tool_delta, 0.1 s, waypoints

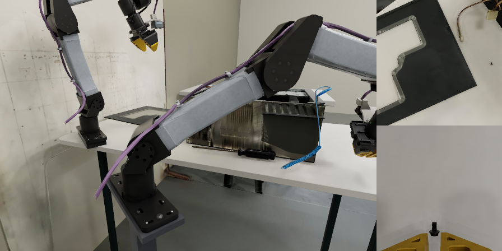R 455 234 513, 21 82 53, 95 -4 -32, 4. L -162 -36 947, 39 88 27, 55 1 -83, 93. Camera 289, 0 30 95, 100 0 0

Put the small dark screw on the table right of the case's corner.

R495495532505502505496 L500500500
